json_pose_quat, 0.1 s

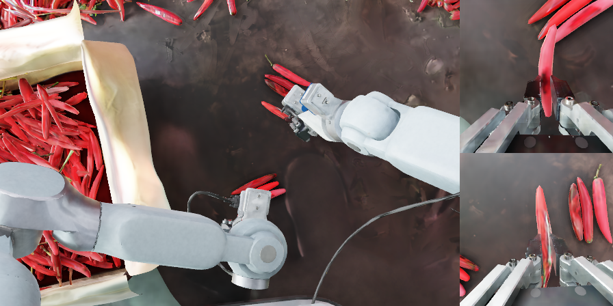R 413 -172 54, 27 33 -90, 77 -64 0, 11. L 192 -43 56, 15 5 -99, -25 -96 -9, 11. Camera 167 -20 1242, 15 -2 -99, -11 -99 0
{"right": {"position": [0.413, -0.172, 0.054], "rotation": [0.094, -0.883, -0.414, -0.199], "gripper": 0.011}, "left": {"position": [0.192, -0.043, 0.056], "rotation": [0.036, -0.989, 0.129, -0.069], "gripper": 0.011}}

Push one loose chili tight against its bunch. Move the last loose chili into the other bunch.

{"right": {"position": [0.417, -0.177, 0.055], "rotation": [0.094, -0.876, -0.431, -0.195], "gripper": 0.006}, "left": {"position": [0.196, -0.054, 0.058], "rotation": [0.022, -0.975, 0.209, -0.077], "gripper": 0.006}}
